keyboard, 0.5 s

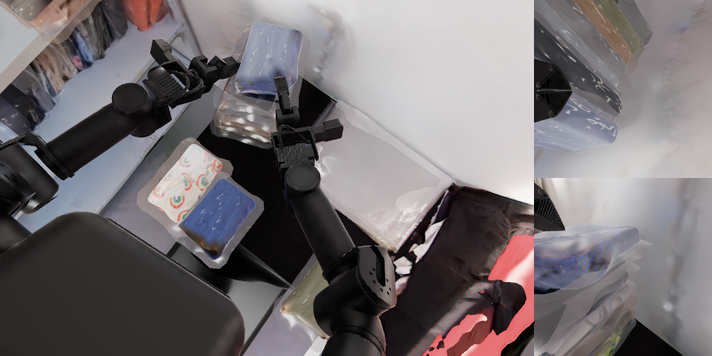R 32 828 402, -16 41 90, 6 91 -41, 80. L -86 834 477, 61 58 55, 43 -82 38, 0. Camera 1044, 0 98 18, 100 0 0

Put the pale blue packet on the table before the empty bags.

R> d1 r70 s2 x47 L> a2 f8 w1
